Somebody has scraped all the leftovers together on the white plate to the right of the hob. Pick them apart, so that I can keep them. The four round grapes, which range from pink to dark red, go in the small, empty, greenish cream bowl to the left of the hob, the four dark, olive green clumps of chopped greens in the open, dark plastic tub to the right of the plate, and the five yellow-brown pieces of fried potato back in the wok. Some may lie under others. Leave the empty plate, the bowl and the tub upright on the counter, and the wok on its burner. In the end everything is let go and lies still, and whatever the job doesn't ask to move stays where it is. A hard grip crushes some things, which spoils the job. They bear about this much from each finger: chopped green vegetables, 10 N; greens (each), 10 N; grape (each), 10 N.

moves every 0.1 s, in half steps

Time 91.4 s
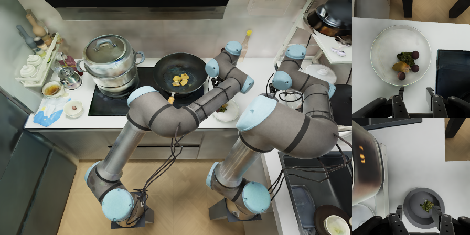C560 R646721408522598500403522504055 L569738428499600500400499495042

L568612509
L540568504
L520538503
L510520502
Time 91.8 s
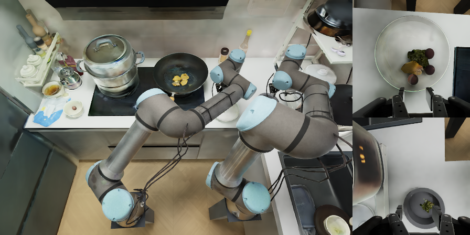C560 R646721408522598500403522504055 L576748429499600500400499495042

L504510501
L502506500
L500504500
hold
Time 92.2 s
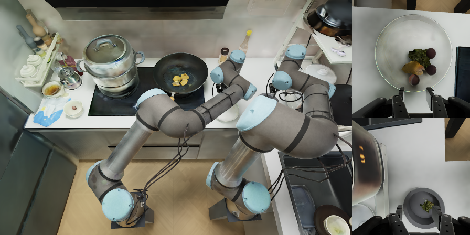C560 R646721408522598500403522504055 L576749429499600500400499495042

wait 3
L498506491513502499493
L500512485527502500493
L499514479539502501493
L502514474549500502490
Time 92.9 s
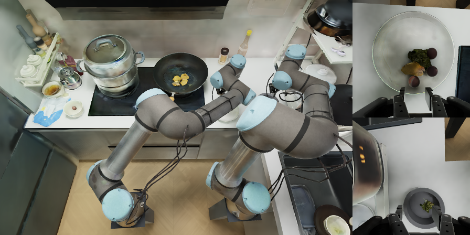C560 R646721408522598500403522504055 L576751427499600509400499496037

L501518471553500501500
L501520471555500501500
L500522477555500501500
L500526482557500502500
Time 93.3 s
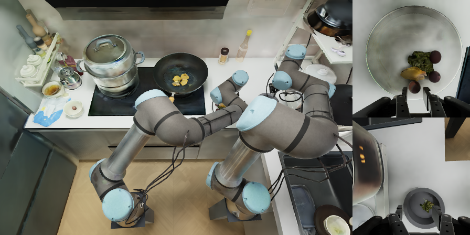C560 R646721408522598500403522504055 L576754424498595530400499496031

L500526492543500500500
L500524500531500500500
L500524506517500498500
L499522512509500498500
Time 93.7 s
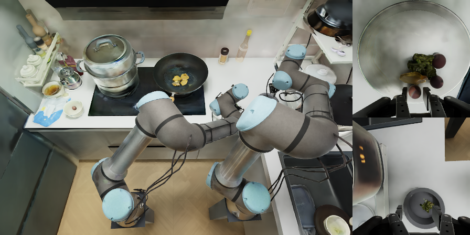C560 R646721408522598500403522504055 L576757424498590544400500496031

L499524512
L499526512
L498520510
L498514508
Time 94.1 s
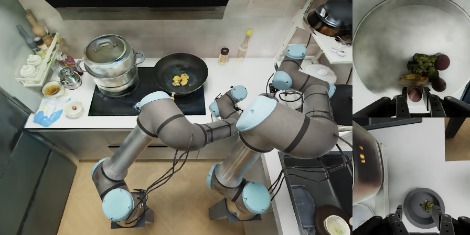C560 R646721408522598500403522504055 L576760425498589545400500496031

L500508506
L500504506
L501500504500500500492
L501498504500500500492
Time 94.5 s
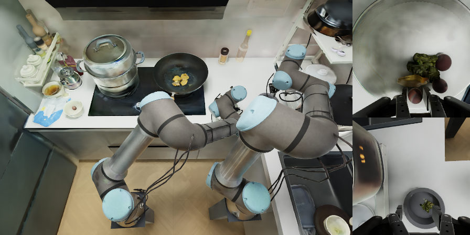C560 R646721408522598500403522504055 L576761426498589545400500496031

L501496502500500500492
L501496502
L501488496500500500495
L500480490
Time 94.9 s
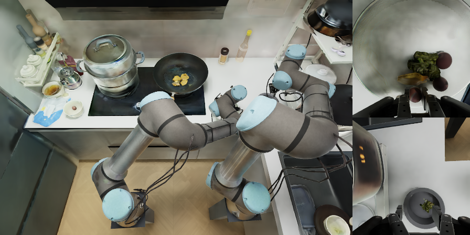C560 R646721408522598500403522504055 L577761426498589545400500496023

L501462488
L500446490
L493424488
L484408488
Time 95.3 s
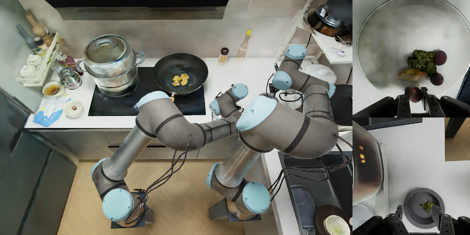C560 R646721408522598500403522504055 L576756425498589545400500496023

L465402483
L448402477
L414402464498500501500
L387402455496500501500
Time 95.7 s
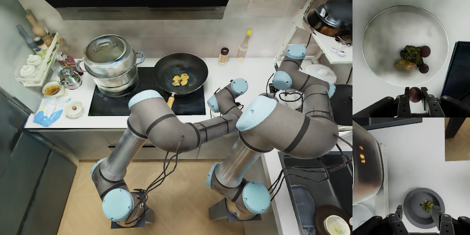C560 R646721408522598500403522504055 L571744423498589545400500496023

L365400446494500500500
L391422456
L384422452494500500500
L378420451492500500500
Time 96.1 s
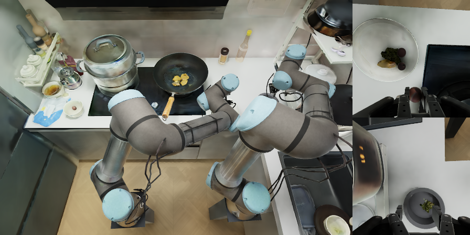C560 R646721408522598500403522504055 L556733417498590543400500496023

L365412446492500500500
L352404440490500500500
L384426452492500498500
L381424450492500498500
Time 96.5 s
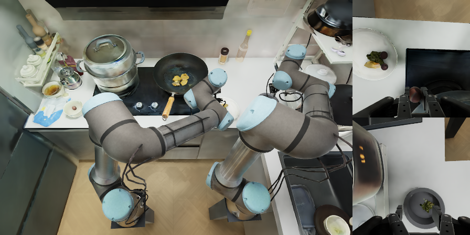C560 R646721408522598500403522504055 L541723411498592540400500496023

L377422449492500498500
L364414443492500500500
L352406440492500500500
L384426452494500500500
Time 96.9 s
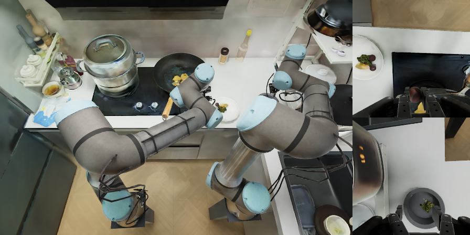C560 R646721408522598500403522504055 L525713406498593537400500496023

L380424451494500500500
L377422449492500500500
L364414443492500500500
L352406440490500500500
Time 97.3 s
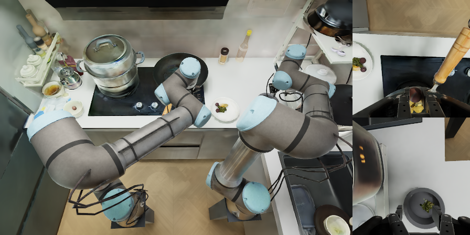C560 R646721408522598500403522504055 L511703400498594534400499496023

L384428452492500498500
L383426450492500498500
L379422449492500498500
L366414444492500500500
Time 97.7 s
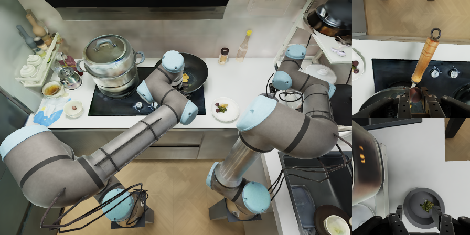C560 R646721408522598500403522504055 L496694394499595531400500496023

L354406439492500500500
L385426450494500500500
L383422450494500499500
L379420449492500498500
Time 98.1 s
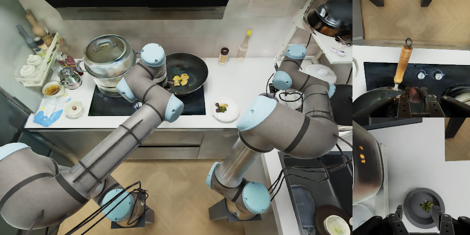C560 R646721408522598500403522504055 L480684388498596528400500496023

L365412446492500498500
L354406441490500500500
L386426453494500499500
L383424450494500500500
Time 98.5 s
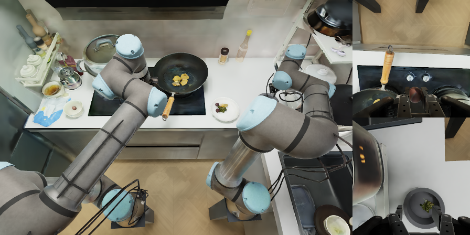C560 R646721408522598500403522504055 L464674382499597524400500496023

L379420449492500498500
L368412444492500500500
L394430455494500499500
L426450467
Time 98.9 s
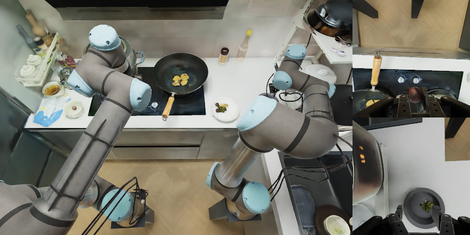C560 R646721408522598500403522504055 L450664377499598522400500496023

L458472479
L478486488
L489492493
L495496495
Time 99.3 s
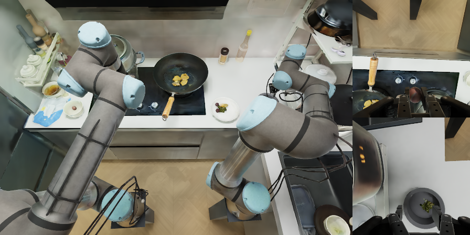C560 R646721408522598500403522504055 L446662375499598521400500496023

L499498496
hold
hold
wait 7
L492508515
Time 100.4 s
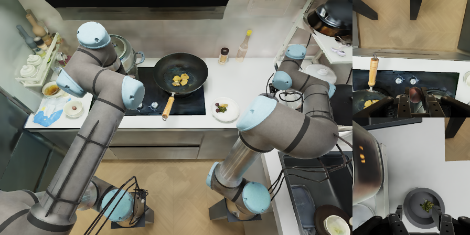C560 R646721408522598500403522504055 L446662375499598521400500496023

L476528548498498501500
L441562595
L394606645496496499500
L332654687496494499500
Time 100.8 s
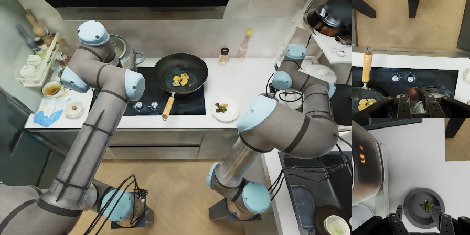C560 R646721408522598500403522504055 L441668385499598520400500495023

L350634654496494499500
L290674662499494498500
L334634613
L270678613499496498500
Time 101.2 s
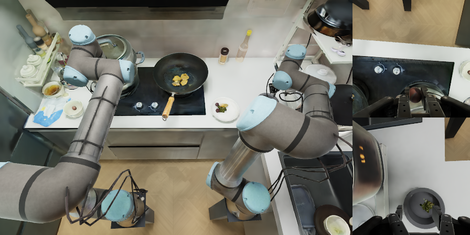C560 R646721408522598500403522504055 L419686404499598519400500492023

L318640578
L252688570500496498500
L303648546
L245692529502494499500
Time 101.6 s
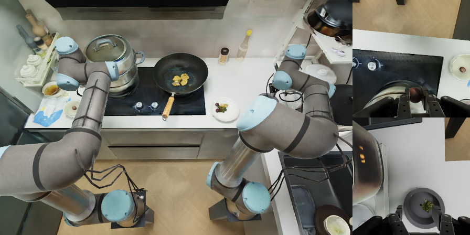C560 R646721408522598500403522504055 L394706413499598519400501491023

L303648513
L259682491
L316638485
L292660465502496499500
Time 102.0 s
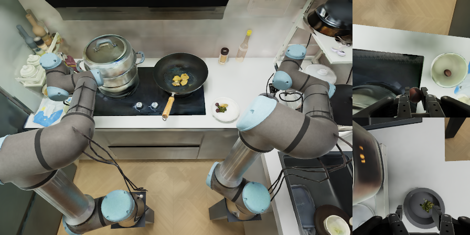C560 R646721408522598500403522504055 L368726414499598520401501489023

L298660450
L342626456
L374602458
L420564472
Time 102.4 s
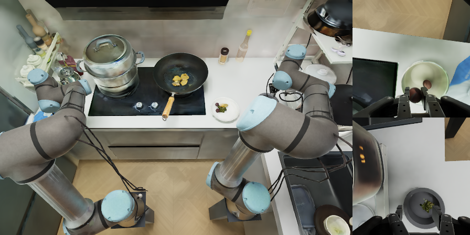C560 R646721408522598500403522504055 L348741409499598520401502488023

L453538482
L476520490
L487510495
L494504499
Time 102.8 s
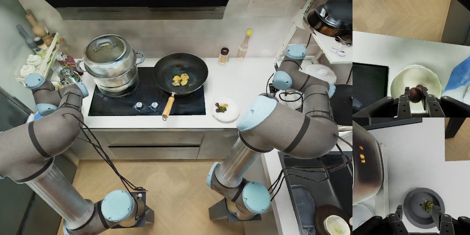C560 R646721408522598500403522504055 L344745407499598520401502488023

hold
hold
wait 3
L504510501
L507522504
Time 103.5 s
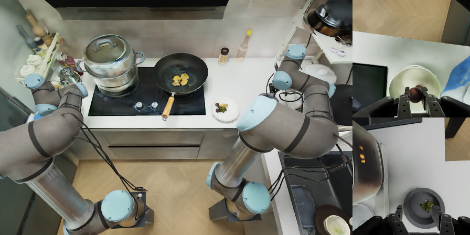C560 R646721408522598500403522504055 L343745407500598521401502488023

L509532504
L513544505
L510536502
L512538503
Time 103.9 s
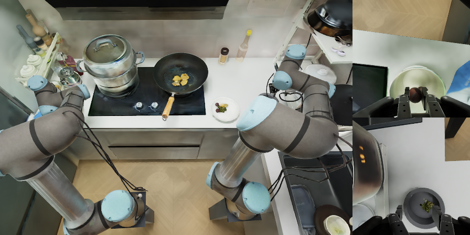C560 R646721408522598500403522504055 L344749408500598521401502488023

L512540503
L512544503
L511548505
L510540502
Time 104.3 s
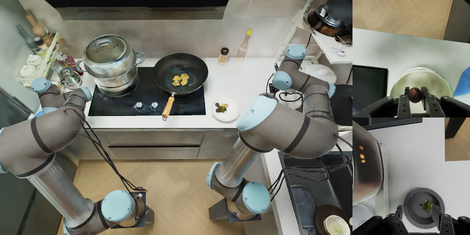C560 R646721408522598500403522504055 L346754409500598521401502488023

L507534504
L503530503
L501524502500498500511
L502520500500498500511
